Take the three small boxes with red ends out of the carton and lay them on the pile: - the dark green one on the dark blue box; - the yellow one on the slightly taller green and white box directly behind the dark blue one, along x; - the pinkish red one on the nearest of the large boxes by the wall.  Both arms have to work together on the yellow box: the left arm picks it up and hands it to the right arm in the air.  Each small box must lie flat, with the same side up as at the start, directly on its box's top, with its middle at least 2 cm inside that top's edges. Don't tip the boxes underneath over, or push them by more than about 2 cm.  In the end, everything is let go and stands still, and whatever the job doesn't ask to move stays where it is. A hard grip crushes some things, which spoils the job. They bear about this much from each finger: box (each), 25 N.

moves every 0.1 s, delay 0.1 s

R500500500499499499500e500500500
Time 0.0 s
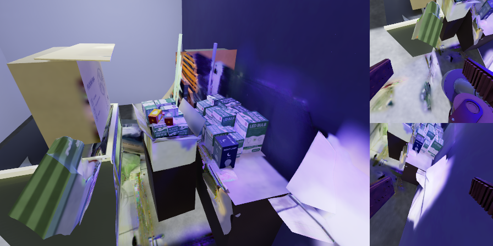C531 R619527264499562579579452538092e559487271 L382528261499581559600501500092e335526169 E500530

R501498502497495497500e500500500
R503496504494490495500e501499499
R504495506492486493500e501499499
R505494508490481491500e501500499
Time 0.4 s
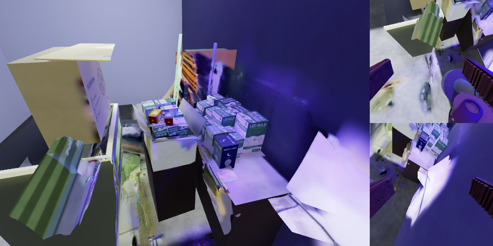C531 R620527265495566575573451548092e559487270 L382528261499581559600501500092e335527169 E500530

R506493511488476489500e502499499
R507492515487472487500e502500500
R508491519486467486500e502500500
R508490524486463485500e503499500
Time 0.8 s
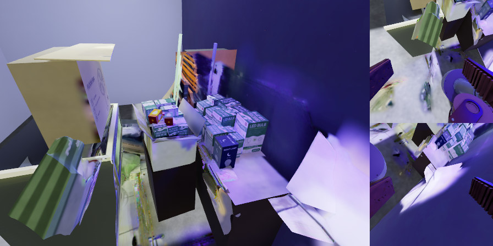C531 R623524270483580558540452578092e561486270 L382528261499581559600501500092e335527169 E500530

R507490529487459485500e503500501
R505490534488456485500e504500501
R503490540489453486500e505500502
R500491545490450487500e506500503
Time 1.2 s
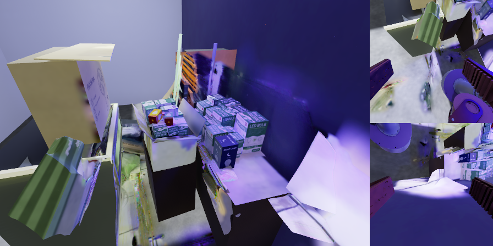C531 R626519284476594524466468589092e563486271 L382528261499581559600501500092e335527169 E500530

R495492550492447488500e506500504
R489492553493446490500e506500504
R484494555494445491500e506500505
R478495557495445493500e506501506
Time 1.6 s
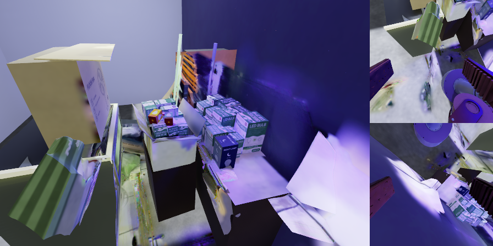C531 R624517303482598500413484546092e565486272 L382528261499581559600501500092e335527169 E500530

R471496556497445495500e506502507
R465497554498446496500e504503507
R460498551499448497500e504503508
R457498546499450499500e504503508
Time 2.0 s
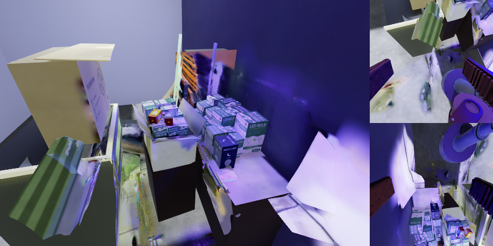C531 R612515326496599486405491469092e568487275 L382528261499581559600501500092e335527169 E500530

R454497540500453500500e504503508
R454497535501456500500e502503507
R455496530502460501500e501503507
R457496524502464502500e501504507
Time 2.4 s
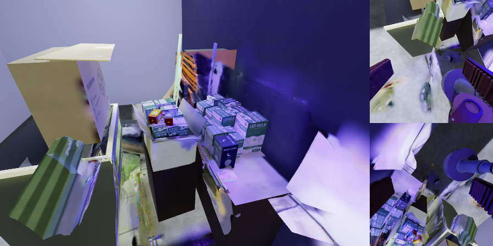C531 R594514342505599487446492416092e569488278 L382528261499581559600501500092e335527169 E500530

R460496518502468502500e500503505
R466496514502474502500e499503504
R472496510502479501500e499502504
R479497507502485501500e499502502
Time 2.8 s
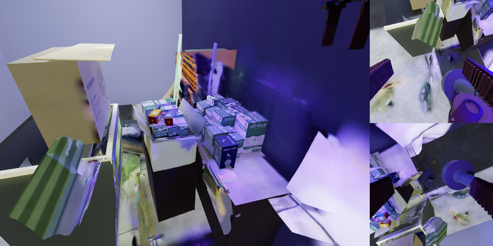C531 R579512349507599493487494401092e570489281 L382528261499581559600501500092e335527169 E500530

R486498504501491501500e499501501
R493499501500496500500e499501501
R496500500
R497500500
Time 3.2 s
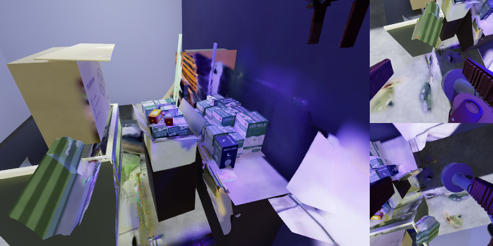C531 R575511350507600495498495400092e570489282 L382528261499581559600501500092e335526169 E500530

R497500500
R497500500
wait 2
L501499502e501498500
L503494509501501500500e503493500
L505489518502502501500e507486500
L507484527504502502500e511479501
L508480536505503502500e514473503
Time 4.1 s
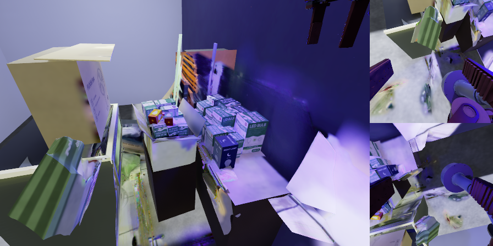C531 R575511350508600495498495400092e570490282 L383524266500579561600502498092e337522170 E500530

L510476544506504503500e518466506
L511473553507504505500e522460510
L512471561507505507500e526455515
L513471568508506509500e529453520
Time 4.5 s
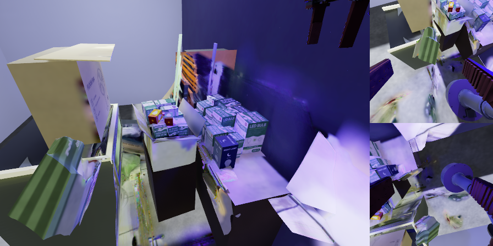C531 R575511350508600495498495400092e570490282 L387513286499572569599509492092e345508173 E500530

L514471574509507511500e532453525
L516471578510508514500e535453531
L520473582511509516500e537455536
L525477585511511518500e540457542
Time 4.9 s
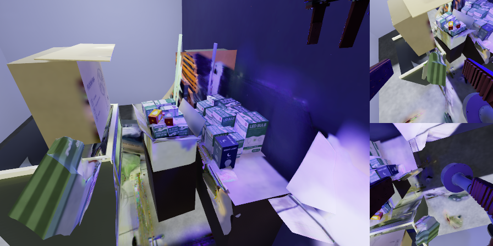C531 R575511350508600495498495400092e570490282 L393500318496561579594528483092e358488184 E500530

L530481586510513519500e542461547
L536486585510514520500e543466552
L544493583511515521500e543472554
L551500579510517522500e544478556
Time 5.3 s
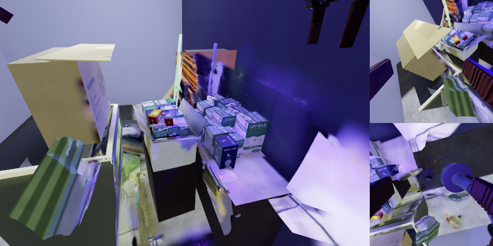C531 R575511350508600495498495400092e570490282 L407491354497545589578557474092e375473204 E500530

L557506573509519523500e544484556
L563513566509519521500e542490555
L567519557508519520500e541495553
L568524548507520519500e539500550
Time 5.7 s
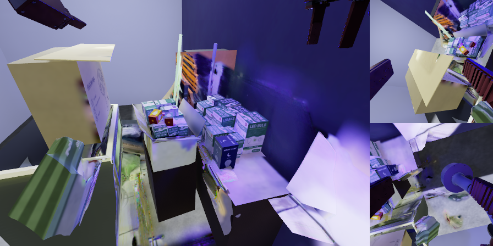C531 R575511350508600495498495400092e570490281 L431494384509533594546582467092e393467227 E500530

L568528540507519517500e536504545
L565530531506518514500e532506541
L560530522505517513500e528508535
L552527516504514509500e524508528
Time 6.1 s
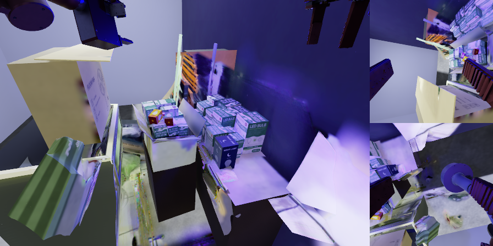C531 R575511350508600495498495400092e570490281 L458504400528528592514593467092e406468245 E500530

L542524510504512507500e520508522
L530518506503509506500e515506515
L517510503501505504500e508504509
L507504501e503501503
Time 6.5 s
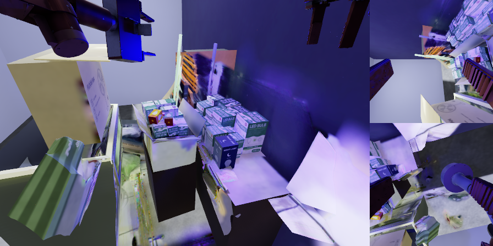C531 R575511350508600495498495400092e570490281 L474513404539527588500596470092e414471254 E500530

hold
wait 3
B505499500
B509498499
B514497499
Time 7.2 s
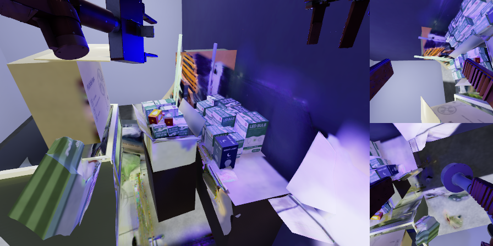C531 R575511350508600495498495400092e570490282 L475513404540528587499596470092e414471255 E500530

B518496499
B519495499
B520495500
B520495500
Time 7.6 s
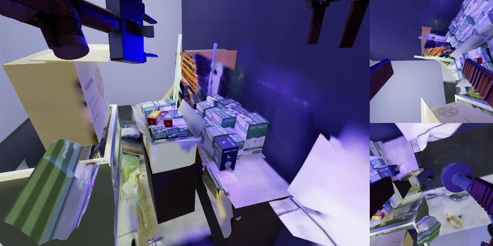C530 R576512352508600495497495400092e570490283 L477514407541528587498596470092e415472258 E500530

B520495499
B519494499
B519494499
B519494499
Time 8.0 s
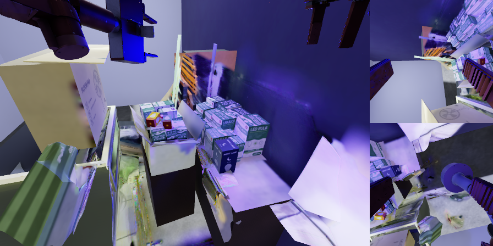C531 R572511350508600495498495400092e567489281 L472513404540528587499596470092e412470254 E500530

B519495500
B520495500
B520495499
B520495499
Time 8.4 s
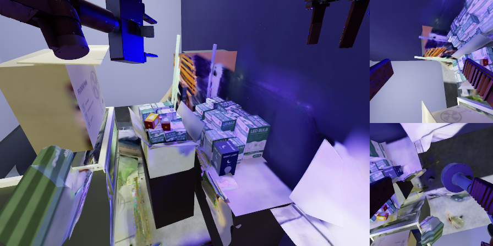C531 R574512350508600495498495400092e569490282 L474514405540528587499596470092e413472255 E500530

B520495499
B519495499
B519495499
B519494499
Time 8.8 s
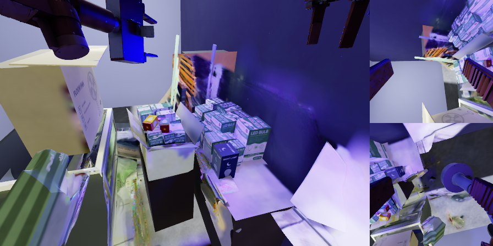C530 R575510353508600495499495400092e570488284 L474512406539528588499596470092e415470255 E500530

B519494499
B520494499
B520495499
B520495499
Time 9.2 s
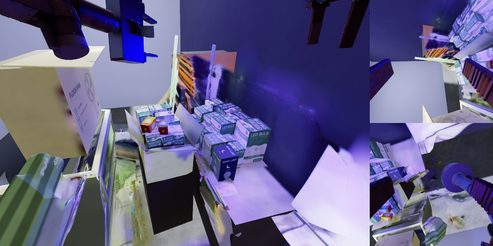C530 R577512352508600495498495400092e571490283 L477514406540528587499596470092e416471256 E500530

B520495499
B519495499
B519495499
B519495499
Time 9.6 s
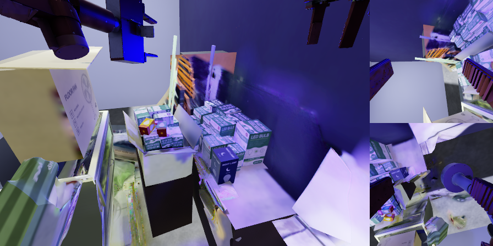C531 R575512352508600495497495400092e569491283 L475514407541528587498596470092e413472258 E500530

B519494499
B520494499
B520494499
B520495499
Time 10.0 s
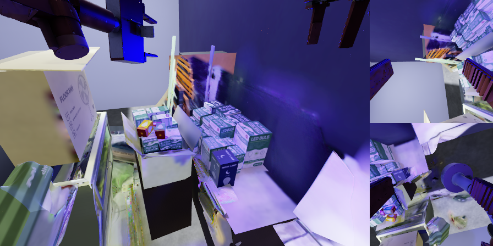C530 R575512353508600495497495400092e569490284 L475514407540528587499596470092e414472258 E500530

B520495499
B519495499
B519495498
B519495499
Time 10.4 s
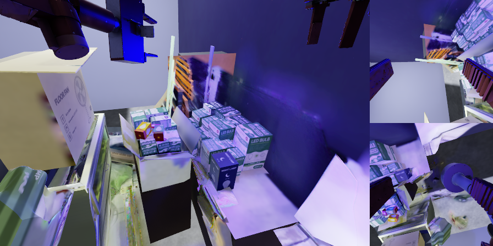C530 R579513349508600495497495400092e573491281 L480515404541528587498596470092e418473255 E500530

B519495499
B520495499
B520494499
B520494498
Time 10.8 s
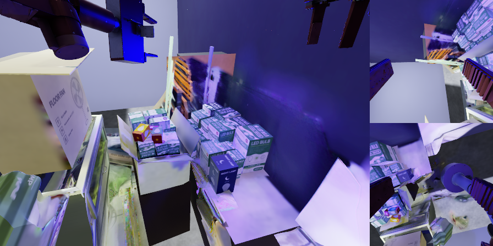C530 R574507351508600495497495400092e568485282 L474509406541528587498596470092e412467256 E500530

B520494499
B519495499
B519495499
B519495499
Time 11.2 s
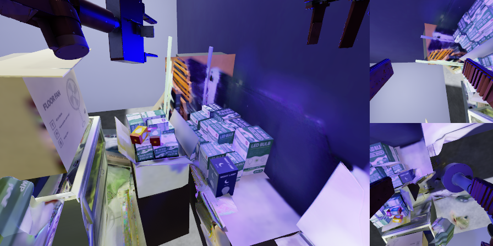C530 R576512356508600495497495400092e570490288 L477514412541528587498596470092e414472263 E500530

B519495499
B520495499
B520495498
B520494498
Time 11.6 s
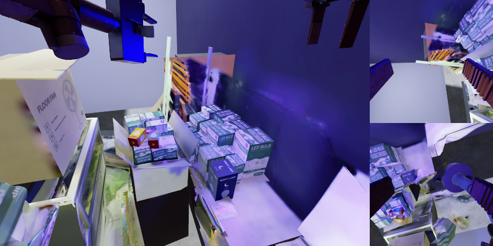C530 R576514352508600495497495400092e570492283 L476516407541528587498596470092e414473258 E500530

B520494498
B519494499
B519495499
B519495499
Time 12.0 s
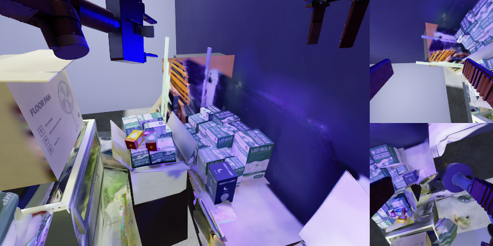C530 R578508350508600495497495400092e572486282 L478510405540528587499596470092e417468256 E500530

B519495499
B520495499
B520495499
B520495499
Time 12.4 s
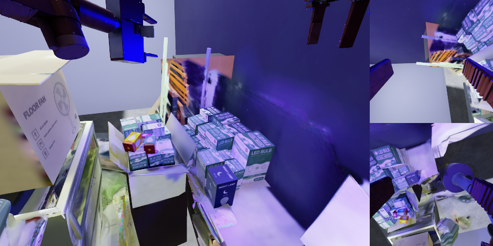C531 R575511351508600495497495400092e569489282 L476513406541528587498596470092e414470257 E500530

B520495499
B519494499
B519494499
B519494499
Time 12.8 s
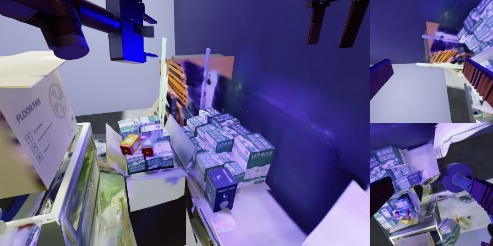C530 R577507350508600495497495400092e571485281 L477509405541528587499596470092e415467255 E500530

B519495499
B520495499
B520495499
B520495499
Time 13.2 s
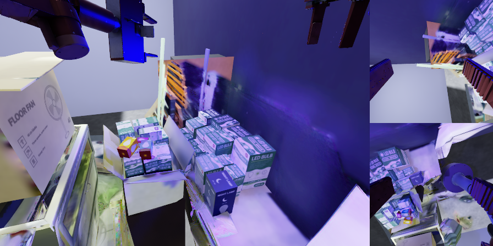C530 R577514352508600495498495400092e571492284 L477516407540528587499596470092e416474257 E500530

B520495499
B519495498
B519494498
B519494498
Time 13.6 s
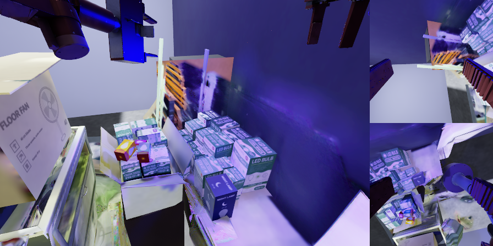C530 R575513353508600495497495400092e569491284 L475515408540528587499596470092e414472258 E500530

B519494499
B520495499
B520495499
B520495499
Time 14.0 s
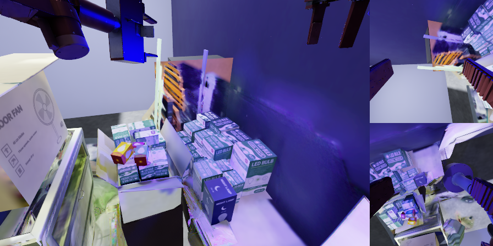C531 R573517352508600495497495400092e567495283 L474519407541528587498596470092e412476258 E500530

B520495499
B519495499
B519495499
B519495499
